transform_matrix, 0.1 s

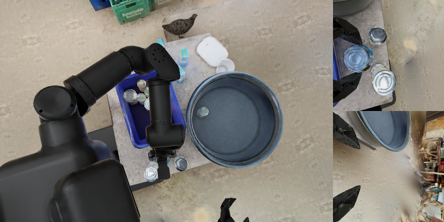R 482 -348 205, 78 19 -59, 25 -97 1, 95. L 190 -33 152, -6 -33 -94, -99 17 0, 72. Camera 239 81 1113, 4 11 -99, 95 -30 1
right matrix: 0.574 0.247 0.780 0.482 0.155 -0.969 0.193 -0.348 0.804 0.010 -0.595 0.205; gripper: 0.095
left matrix: -0.162 -0.985 -0.059 0.190 -0.927 0.172 -0.334 -0.033 0.339 0.001 -0.941 0.152; gripper: 0.072

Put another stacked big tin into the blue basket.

left matrix: -0.162 -0.985 -0.058 0.190 -0.927 0.172 -0.334 -0.034 0.339 0.000 -0.941 0.155; gripper: 0.030
